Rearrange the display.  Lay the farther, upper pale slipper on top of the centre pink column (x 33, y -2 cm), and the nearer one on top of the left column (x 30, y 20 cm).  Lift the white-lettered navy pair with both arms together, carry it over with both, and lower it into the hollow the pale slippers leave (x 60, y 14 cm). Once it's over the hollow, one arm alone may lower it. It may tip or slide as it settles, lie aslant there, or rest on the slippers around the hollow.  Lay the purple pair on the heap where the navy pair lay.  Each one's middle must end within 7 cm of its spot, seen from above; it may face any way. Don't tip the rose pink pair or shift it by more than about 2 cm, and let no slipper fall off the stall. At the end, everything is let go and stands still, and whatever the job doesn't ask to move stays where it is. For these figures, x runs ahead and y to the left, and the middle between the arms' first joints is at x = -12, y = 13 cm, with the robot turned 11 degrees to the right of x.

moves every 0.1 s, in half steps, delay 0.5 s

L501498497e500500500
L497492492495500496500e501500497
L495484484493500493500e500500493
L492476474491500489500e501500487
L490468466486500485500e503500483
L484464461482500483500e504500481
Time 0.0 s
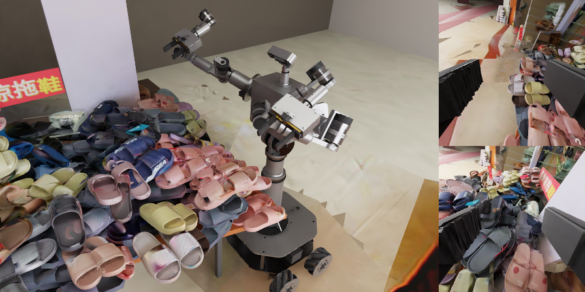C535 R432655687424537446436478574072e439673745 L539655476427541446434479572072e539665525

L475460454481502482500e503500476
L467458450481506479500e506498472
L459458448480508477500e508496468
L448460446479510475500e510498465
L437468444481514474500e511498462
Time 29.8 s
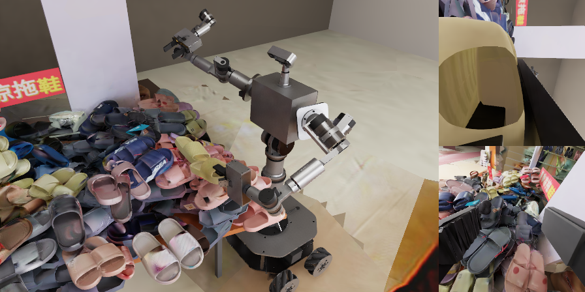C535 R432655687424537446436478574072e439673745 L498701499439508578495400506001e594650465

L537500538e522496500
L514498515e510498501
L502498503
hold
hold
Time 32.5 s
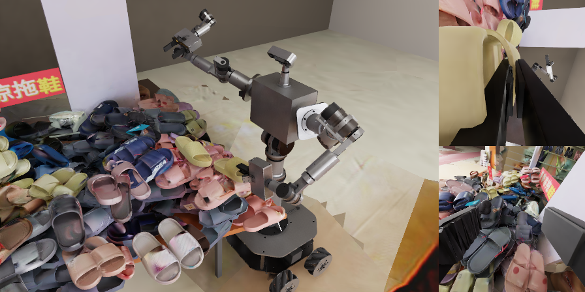C535 R432655687424537446436478574072e439673745 L520714518442519579489402515004e603641468

L500506500497500499500
L502506499494502499500
L502506499
L500508500
L500508500497500499506
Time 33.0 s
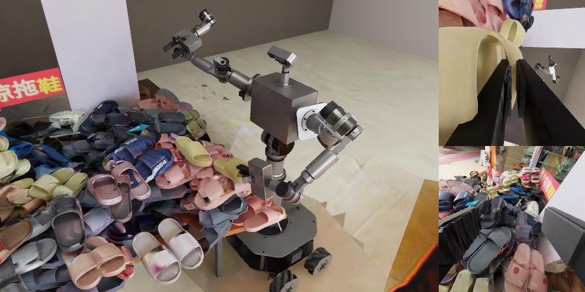C535 R432655687424537446436478574072e439673745 L520716518443522579487402517005e602640469

L503508501e486490512
L502506499497500499500e486490512
L502506499
hold
hold
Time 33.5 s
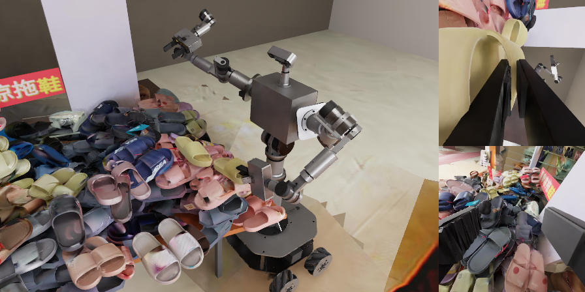C535 R432655687424537446436478574072e439673745 L520717518443524579485403519006e601640470

hold
hold
L500502500497500499526
L500502500497500499526
L500500500500500500506
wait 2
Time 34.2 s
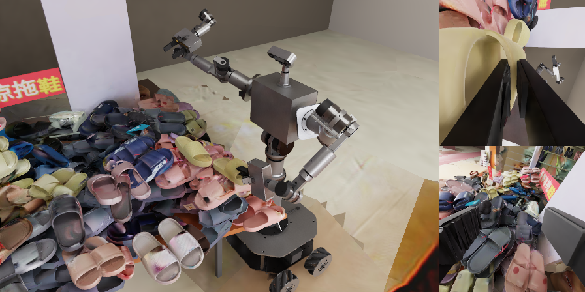C535 R432655687424537446436478574072e439673745 L520718518443525578485403520007e599639471

hold
L506500491
L514498481
L516498477
L516498477
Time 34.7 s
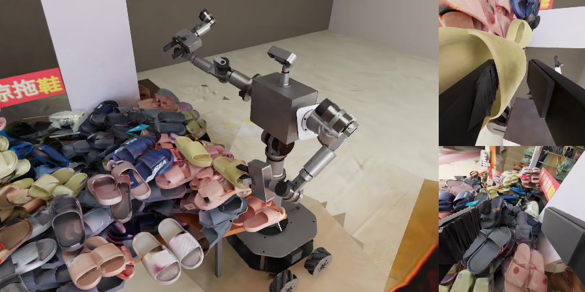C535 R432655687424537446436478574072e439673745 L521719517443527578484404521033e599639471

L507498486
L509474489491494494500
L517450486481490486500
L515444490479484483500
L514450496480480480500
L511456502481478479500
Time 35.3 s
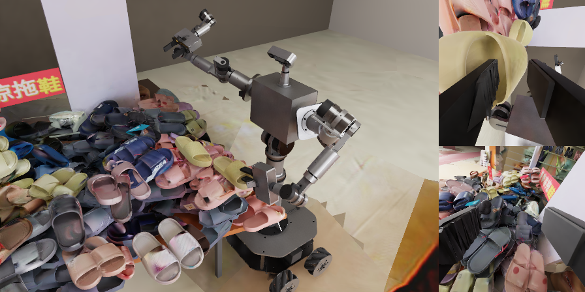C535 R432655687424537446436478574072e439673745 L524719513444527578484404522033e601636473

L504462507484476479500
L504466509486478478500e488450635
L507470510487478480500e483464638
L507472507486476478500
L506470508486476478500
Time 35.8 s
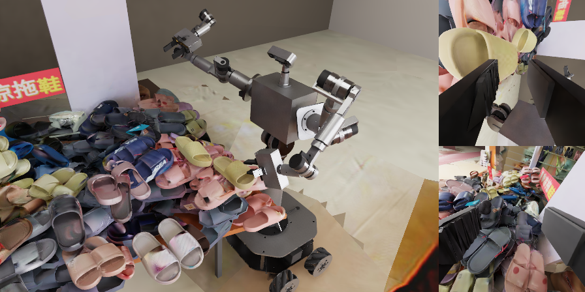C535 R432655687424537446436478574072e439673745 L528708511440547564465412532033e604617495

L504472509486480483500
L504476507490482485500
L502488503494490492500e485510558
Le487506520
hold
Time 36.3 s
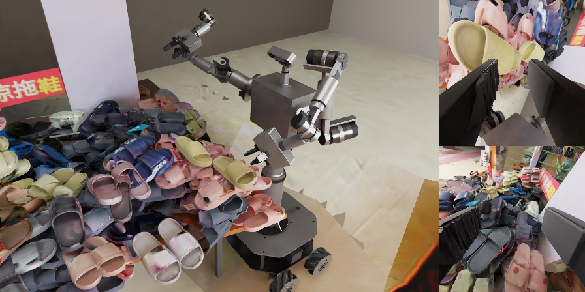C535 R432655687424537446436478574072e439673745 L530699513440567543440426531033e602606529

hold
hold
hold
hold
R500498500e502498503
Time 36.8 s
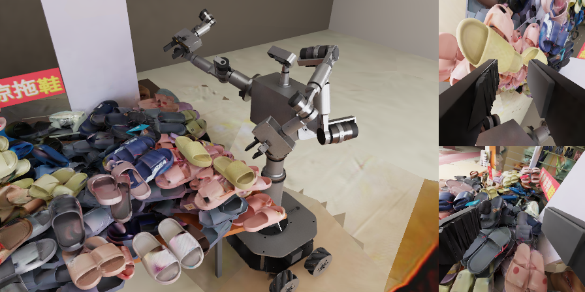C535 R432655687424537446436478574072e440673745 L530695515442574534431433528033e600607548

R497494499503502501500e508494512
R492488498504504502500e517488522
R488482496505508504500e526480528
R486472493508510504500e535468535
R481470489513510506500e543458536
R475466483515510509500e550448536
R469460475518512512500e556436530
R465458465524512515500e563420519
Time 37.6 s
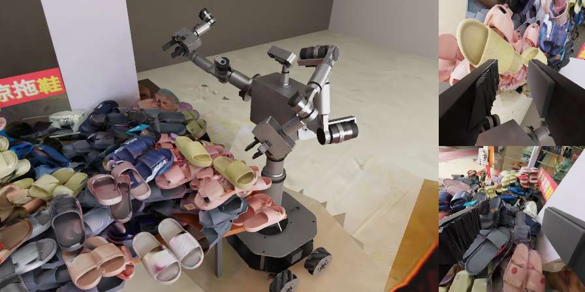C535 R430653686423537448438476575072e442670748 L530695515442574533431433528033e600607548

R462458453528510517500e563408504
R458460439530506521500e563400487
R456466422536502522500e561396465
R454476405541500523500e557390441
R455492388544496524500e549394418
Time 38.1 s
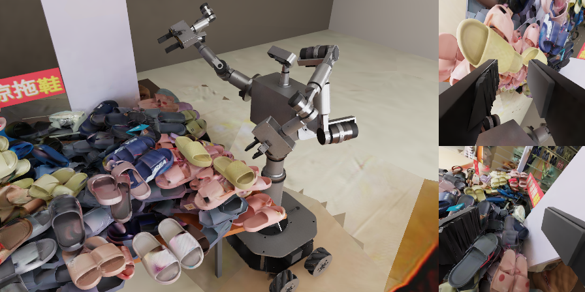C535 R423641679414534462449458575072e457654755 L530695515442574533431433528033e600607548

R457512373549490523500e541402399
R461534358550484522500e532414381
R468560346551480519500e523430365
R477586345554476517500e515446356
R485612347554470512500e509466353
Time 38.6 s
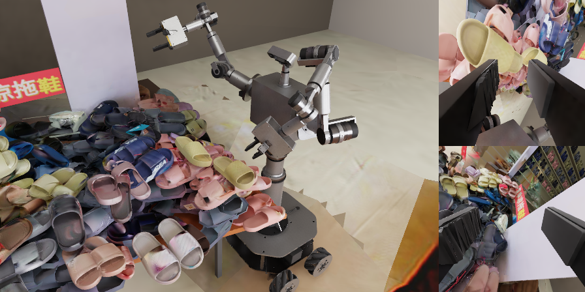C535 R413632658408526471461428558072e471630747 L530695515442574533431433528033e600607548

R495634357550468507500e502484355
R507650369548468504500e497502358
R516658386544470502500e496514366
R525662404542470499500e496524378
R531650427537472497500e495530398
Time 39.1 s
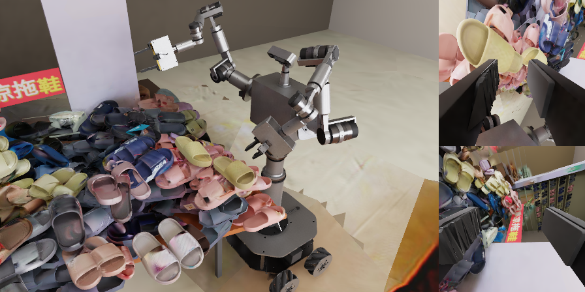C535 R405650613411525462471404504072e478611710 L530695515442574533431433528033e600607548

R531632446529476497500e495532417
R530610461524480496500e498528435
R522580476517486496500e499522455
R513544487511492498500e501512476
R505516497e502504492
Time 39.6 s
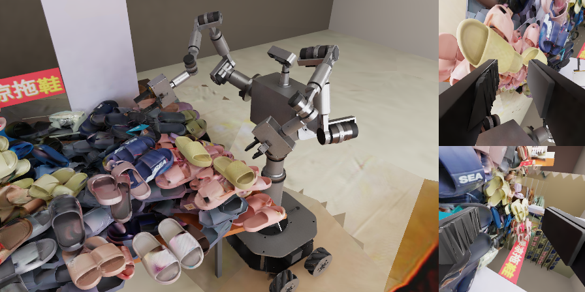C535 R411691583424542450478411459072e477613678 L530695515442574533431433528033e600607548

hold
hold
hold
hold
hold
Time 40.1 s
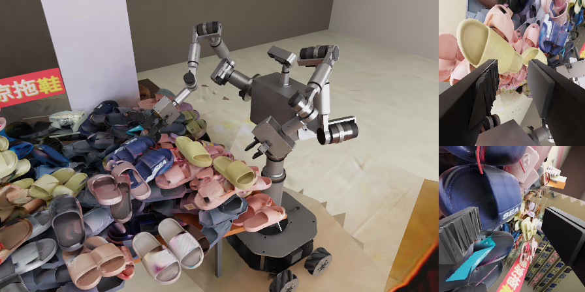C535 R416709577432551448481419445072e476619665 L530695515442574533431433528033e600607548

hold
L496500498e497500499
L485500491496500501500e494502499
L467502486492500503500e489502498
L449502481489498505500e485502495
L435500478487496506500e481504496
L421498478487498509500e476506492
L405496479483498511500e470506491
L392496485484496513500e467508490
L382494496487496516500e463510488
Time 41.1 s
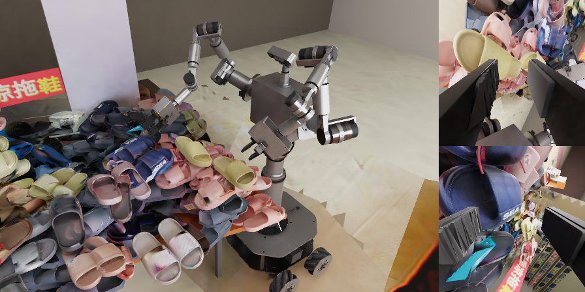C535 R416709577432551448482419445072e477619665 L523695511439574528433433532033e598608547

L376492505488496518500e459512489
L370490514490494518500e458516487
L365488527494492520500e455518486
L369488541498492523500e453520488
L371488551503490522500e452522486
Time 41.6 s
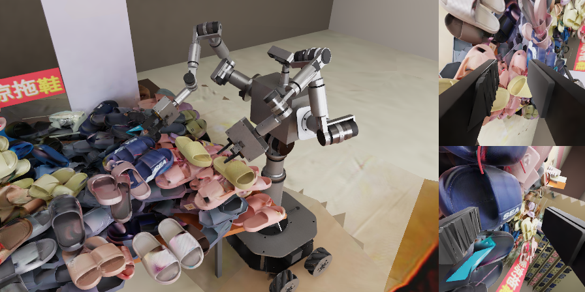C535 R416709577432551448482419445072e477619665 L496693506430570515440431539033e590610544

L380492558509488521500e451526487
L390496565513486520500e451528487
L402500569517484518500e452530486
L418504571520482516500e455532489
L433512568525478512500e455532489
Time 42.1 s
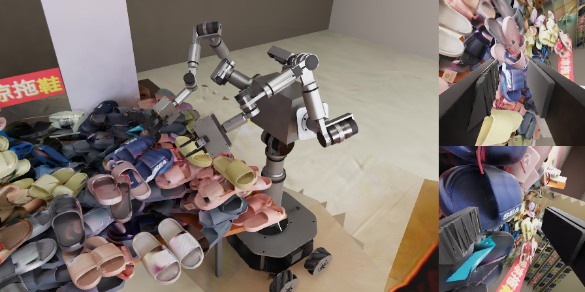C535 R416709577432551448482419445072e477619665 L463689511417556505450422538033e579614541

L446518567527478508500e458534494
L461526561529476505500e460536493
L475532560531474499500e461536492
L487540557530476495500e464536493
L498544552531476492500e468534495
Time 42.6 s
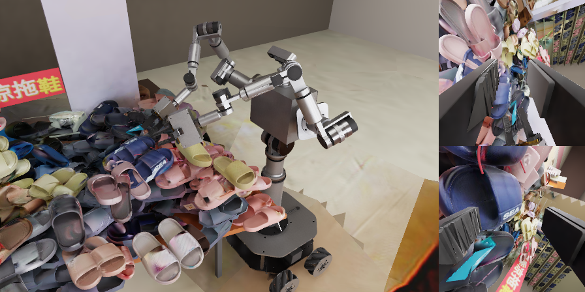C535 R416709577432551448482419445072e477619665 L435687528408539496460410518033e566621538

L508546548529476490500e471534495
L515546545528478489500e474532493
L520548542526480485500e477530494
L524544537523482485500e479528497
L526540533520484487500e483524497
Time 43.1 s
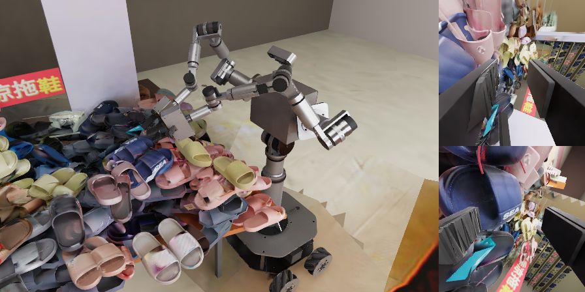C535 R416709577432551448482419445072e477619665 L427695542410541484461409484033e556631536

L526534528516486487500e487520499
L521526525512490490500e490516499
L515518519509494492500e493510497
L509510511506498494500e496506498
L502504503e499500498
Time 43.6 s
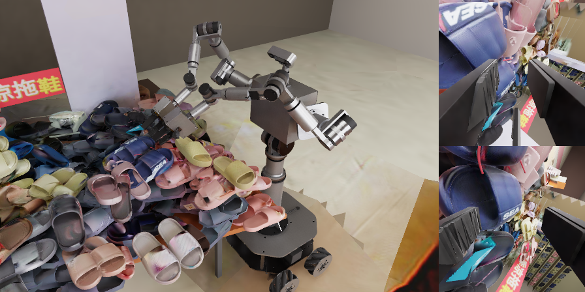C535 R416709577432551448482419445072e477619665 L432707553420557478457422455033e550639534

hold
hold
hold
hold
R496506498500500500476 L497506499500500500515
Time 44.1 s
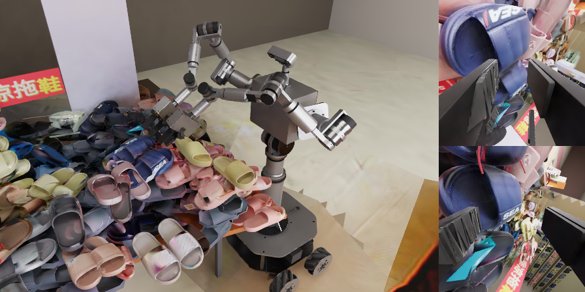C535 R416709577432551448482419445072e477619665 L437712558427565479454430445033e547642534

R492512496500500500476 L493514500500500500515
R492514496500500500493 L493518500
R493514497 L493518500
R493516497 L493516500
R493516497 L493516500
R492514496 L493518500
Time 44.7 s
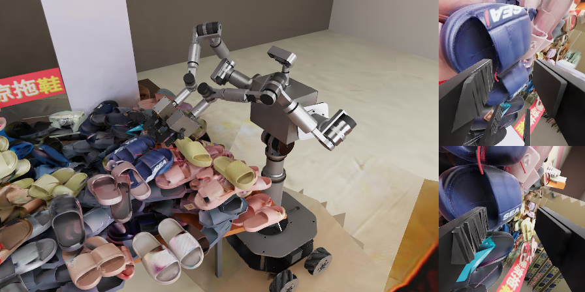C535 R415710577432551448482419445050e476619664 L436713558427565479454431444048e547643535

R492514496 L493518500
R493514497 L492518498
R493514497 L492518498
R493514497 L493516500
R493514497499500498500 L494514502
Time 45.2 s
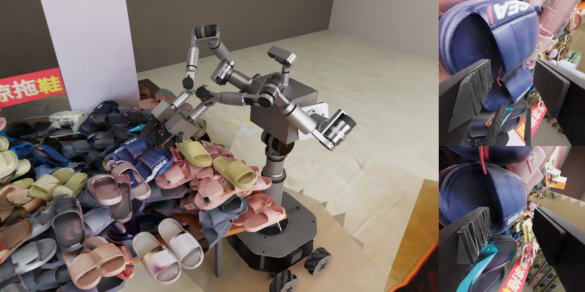C535 R414714576432551448482419445049e475621662 L434717558427565479454430445048e545646535

R496508498 L496510501
R495506496 L493506497
R491504494 L491506497
R491504494 L491506497
R493504493 L492506496
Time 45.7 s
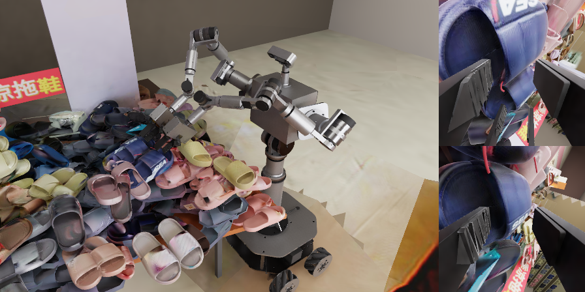C535 R412718575432551448482419445049e473624659 L432722558427565479454431444048e543650536

R493504493 L493506497
R492502496 L493506497
R495502496 L493504497
R495502496 L494502499
R495502496 L496504498
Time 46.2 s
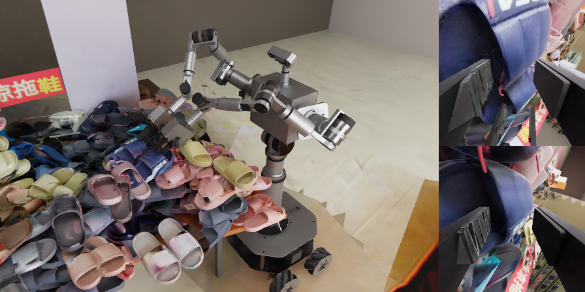C535 R410719573432551447481418445049e471625658 L430723557427565479455430444048e542653536

R496502498 L496504498e496510491
R496502498 L496504498
R496502498 L496504501
R498502497 L497502499
R498502497 L497502499
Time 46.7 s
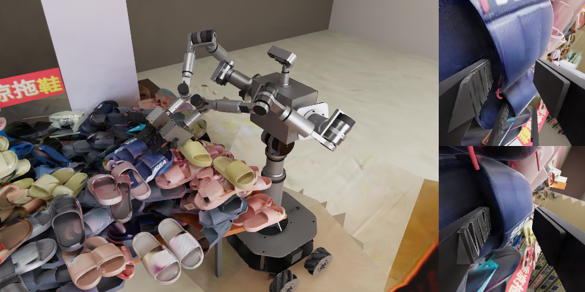C535 R408719572432551447481418445049e471627657 L428724556427565479455430444048e541655536

R496502498 L496502498
R496502498 L496502498
R496502498 L494502499
R498502497 L497502499
R498502497 L497502499
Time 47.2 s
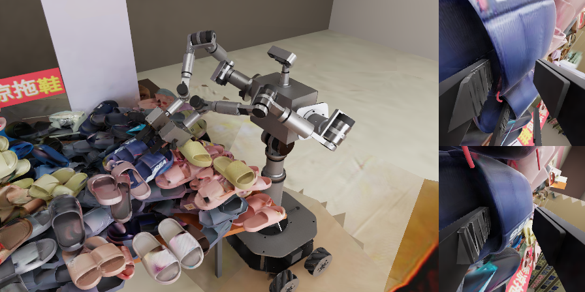C535 R407720571432551447481418445049e470627657 L427725556427565479455430445048e540657535

R496502498 L496502498
hold
hold
hold
hold
